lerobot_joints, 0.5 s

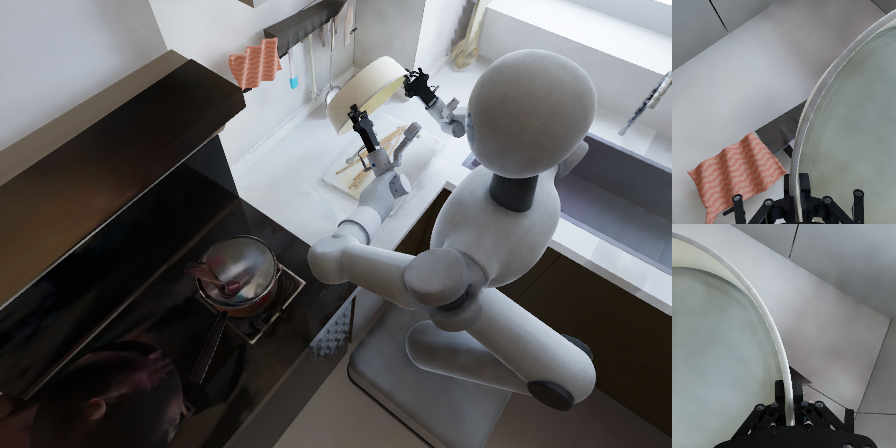R joints 13 60 -41 -68 -15 -63 -64, 478 -400 289, 67 29 68, -17 -84 52, 6. L joints -57 -3 102 -73 -18 10 76, 498 -167 299, 80 -30 51, 5 -82 -57, 4. Camera -33 571 1105, 34 -42 -84, -77 -63 0
{"right_j1.pos": 12.9, "right_j2.pos": 59.6, "right_j3.pos": -40.8, "right_j4.pos": -67.7, "right_j5.pos": -15.5, "right_j6.pos": -63.4, "right_j7.pos": -63.9, "right_grip.pos": 8, "left_j1.pos": -57.5, "left_j2.pos": -2.5, "left_j3.pos": 101.9, "left_j4.pos": -73.0, "left_j5.pos": -18.4, "left_j6.pos": 10.4, "left_j7.pos": 76.2, "left_grip.pos": 6}

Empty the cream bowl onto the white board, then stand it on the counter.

{"right_j1.pos": 13.9, "right_j2.pos": 71.4, "right_j3.pos": -48.8, "right_j4.pos": -79.6, "right_j5.pos": 10.0, "right_j6.pos": -57.5, "right_j7.pos": -48.1, "right_grip.pos": 0, "left_j1.pos": -55.7, "left_j2.pos": 0.7, "left_j3.pos": 92.1, "left_j4.pos": -82.6, "left_j5.pos": -23.2, "left_j6.pos": 20.4, "left_j7.pos": 66.2, "left_grip.pos": 0}
